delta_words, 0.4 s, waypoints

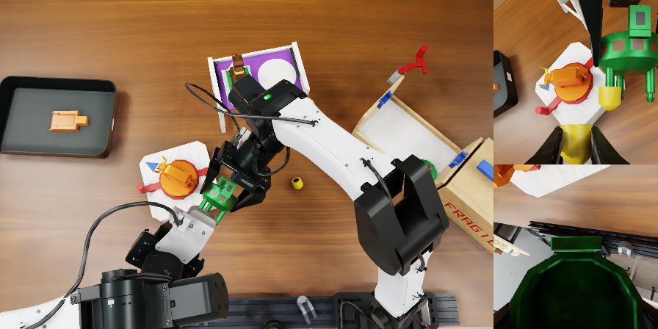R -50 751 176, -57 62 -54, 82 38 -43, 64. L -118 689 113, 5 66 75, 82 40 -41, 20. Camera 903, 0 95 30, 100 0 0

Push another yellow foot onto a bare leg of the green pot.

R close 13 L right 22 down 40 near 29 tipaway 10 cw 5 tipright 3 close 13
